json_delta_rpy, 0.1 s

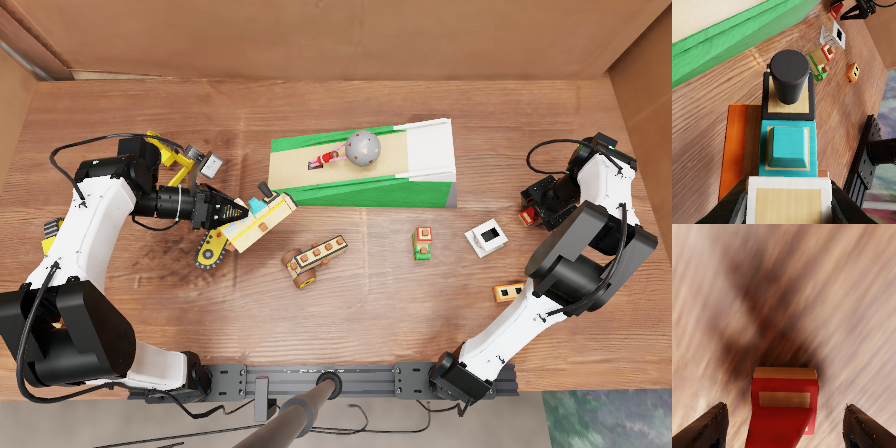R 355 -492 30, 0 0 -100, -89 -46 0, 51. L 311 145 189, 7 -87 -49, -53 -45 72, 31. Camera 53 -33 850, 33 0 -95, -1 -100 0

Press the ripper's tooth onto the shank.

{"right": {"position": {"x": -0.6, "y": 0.0, "z": -3.1}, "grip": 0.59}, "left": {"grip": 0.00}}
